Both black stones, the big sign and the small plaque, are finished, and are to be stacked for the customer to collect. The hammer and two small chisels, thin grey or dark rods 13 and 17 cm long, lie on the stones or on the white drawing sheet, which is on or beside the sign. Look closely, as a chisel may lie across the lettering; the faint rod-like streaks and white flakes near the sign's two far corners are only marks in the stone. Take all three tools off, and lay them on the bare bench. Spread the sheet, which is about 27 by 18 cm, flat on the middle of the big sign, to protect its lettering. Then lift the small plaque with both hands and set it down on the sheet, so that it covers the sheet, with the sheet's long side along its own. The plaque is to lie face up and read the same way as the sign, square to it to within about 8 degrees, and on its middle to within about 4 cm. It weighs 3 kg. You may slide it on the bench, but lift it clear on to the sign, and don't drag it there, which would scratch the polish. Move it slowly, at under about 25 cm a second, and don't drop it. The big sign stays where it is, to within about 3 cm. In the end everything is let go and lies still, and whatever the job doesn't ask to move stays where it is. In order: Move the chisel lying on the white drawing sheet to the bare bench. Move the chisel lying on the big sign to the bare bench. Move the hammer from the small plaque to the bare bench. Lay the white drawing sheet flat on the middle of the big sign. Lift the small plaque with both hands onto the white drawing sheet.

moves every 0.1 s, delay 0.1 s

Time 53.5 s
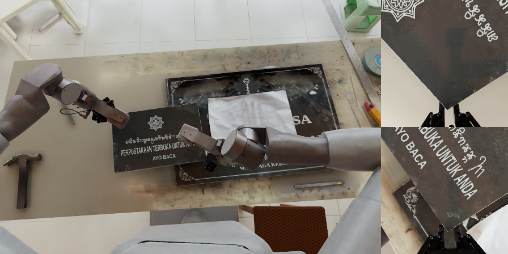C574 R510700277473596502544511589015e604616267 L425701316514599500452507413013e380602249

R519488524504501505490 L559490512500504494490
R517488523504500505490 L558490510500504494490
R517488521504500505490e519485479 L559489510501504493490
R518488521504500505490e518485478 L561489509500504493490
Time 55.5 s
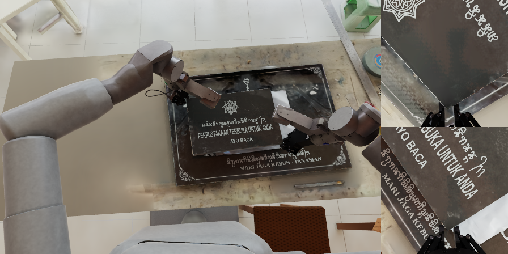C574 R575701291473596501544512589014e626609223 L491701331514599500451507413013e424608278

R511488513503497505490 L561487494499504493490
R505488513503497505490 L556488493498504493490
R501488512503497504490 L552489491498504493490
R493487510504497504490 L544488489498504493490
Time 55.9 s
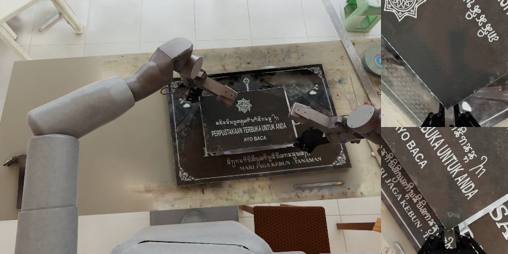C574 R585701292473596501545512589014e626609220 L501701333514599500451507413013e433610279

R489490510504497505490 L540492488498504493490
R488493510503496505490 L540495487498504493490
R488495509503496505490 L541496487498504492490
R486495507502496505490 L539495486498504493490
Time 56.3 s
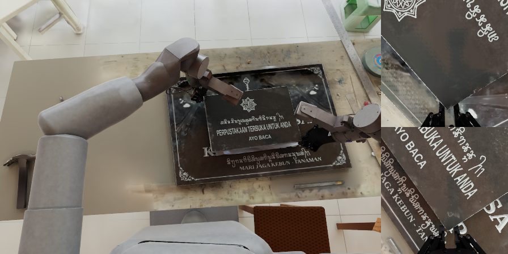C574 R589702293473596502545511588013e626609219 L504703333514599500452507413013e437611279

R482494507502496505490 L536494486498505493490
R480495507503496505490 L534495487498505493490
R478496506503496505490 L533496487498505493490
R478495506502496505490 L533496486498505493490
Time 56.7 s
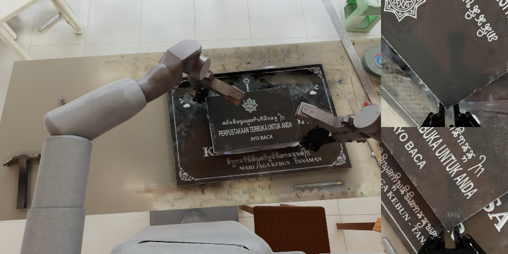C574 R590705294473596503546510588013e626609220 L506705333515599500452507413013e438613279

R477493506502496506490 L532495486498505494490
R477491506502496506490 L532493487498505494490
R477489506502496506490 L532491486498505494490
R476489506503496506490 L531491486498505494490
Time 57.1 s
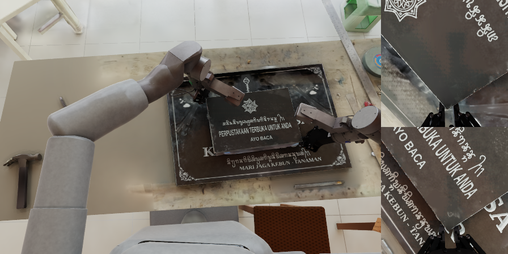C574 R590706294473596502546511588013e626609221 L506706333515599500452507413013e439614279

R476488506503496506490 L531491486498505493490
R477488506502496506490 L531490486498505493490
R477488506502496506490 L532490486498505493490
R477488506503496505490 L531490486498505494490
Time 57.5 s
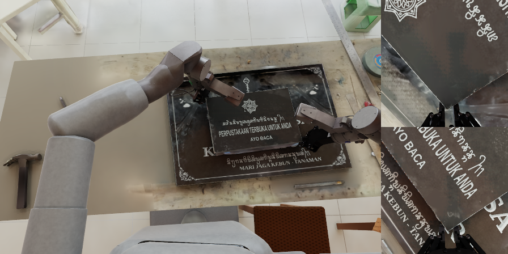C574 R590706294473596502546511588013e626609221 L506706333515599500452507413013e439614279

R476488506503496505490 L531490486498504494490
R476488506503496506490 L531490486498505494490
R477488506502495506490 L532490486498505493490
R477488506502495506490 L532490486499505493490
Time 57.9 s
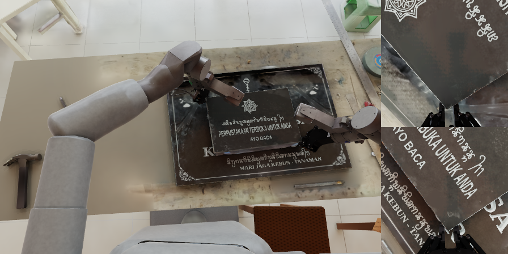C574 R590706294473596502546511588013e626609221 L506706333515599500452507413013e439614279

R477488506503496505490 L532490486499505493490
R477488507503496505490 L531490486498504494490
R476488506503496506490 L531490485498504494490
R477488506503495506490 L531490485498505494490
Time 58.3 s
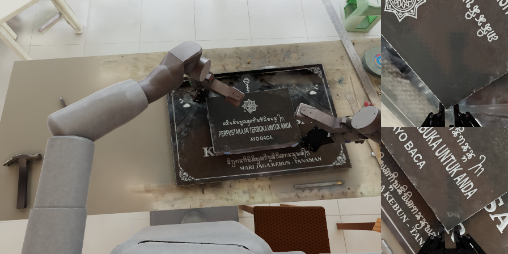C574 R590706294474596502546511588013e626609221 L506706333515599500452507413013e439614279

R477488506503495506490 L531489486498505493490
R477488506503496506490 L532489486498505493490
R477490506502496505490 L532492486498505493490
R478491506502496505490 L532494486498505493490
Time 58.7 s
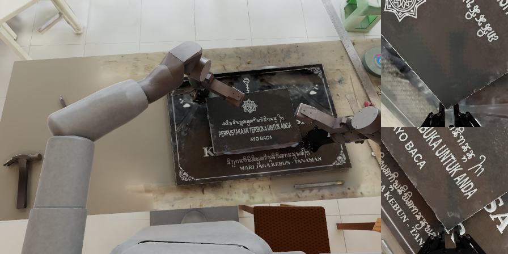C574 R590706294473596502546511588013e626609221 L506706333515599500452507413013e439614279

R478492506502496505490 L531495485498505494490
R478493505502496505490 L531494485498505494490
R481493504502496505490 L526494488498504495490
R485494502501497504490 L521495490499503496490
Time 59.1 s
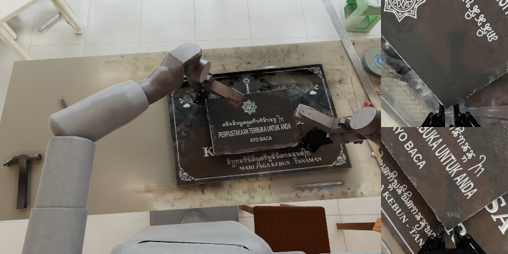C574 R590707293474596502546511588013e626609221 L506708333515599499452507413013e439615279

R490495501501498503490 L513495494500503497490
R494496499500499501490 L506496498500502499490
R497496499500499501517 L502495502501501500518
R500496499500499500519 L497495504501499500519
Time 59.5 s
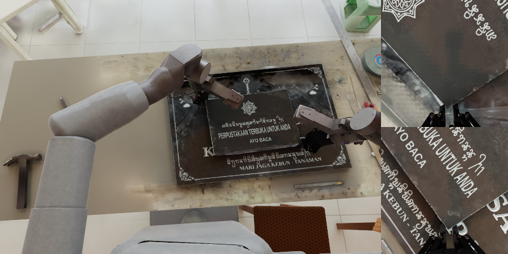C574 R590707292474596501545512588012e626609221 L505708332514599500451507413012e439614279

R502495499500500499515 L495494505501499501517
R505495498 L492493506
R504485498 L493484505
R505476498 L492476504
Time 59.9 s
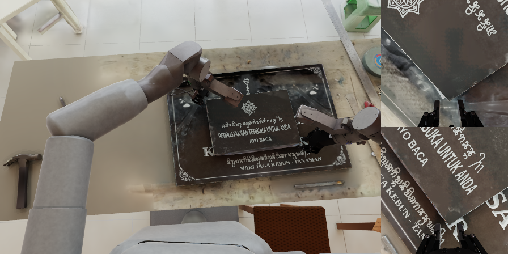C574 R592704291475597500545512588027e626609218 L503705334513599500451507413029e438611279

R508465499 L491465505
R511459497 L488458506
R507474500 L492472506
R501491502 L498489504
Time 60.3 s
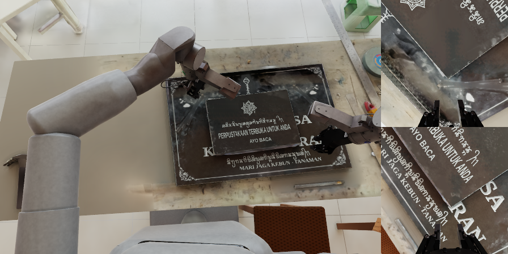C574 R595692290474597501546511588027e626610213 L499692336513599501451507413029e434606279

hold
hold
hold
hold
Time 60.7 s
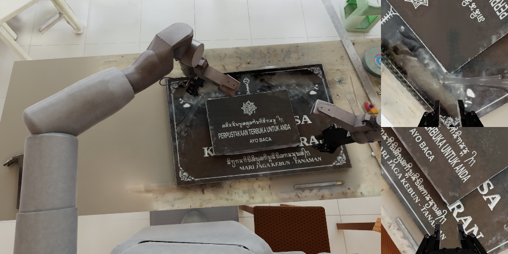C574 R595691290474597501545511588027e626610212 L499692336513599501451507413029e434605279

hold
hold
hold
hold
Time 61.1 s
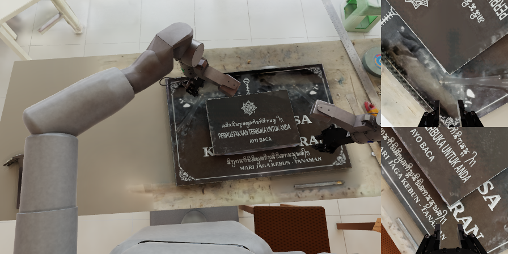C574 R595691290474597501545511588027e626610212 L500692336513599501451507413029e434605279

hold
hold
hold
hold
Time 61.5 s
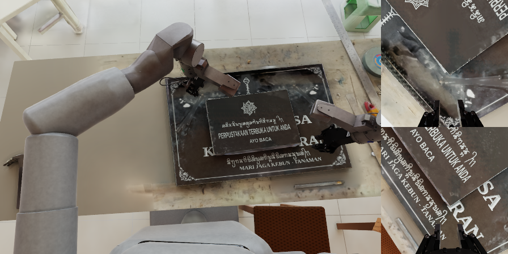C574 R595691290474597501545511588027e626610212 L500692336513599501451507413029e434605279

done
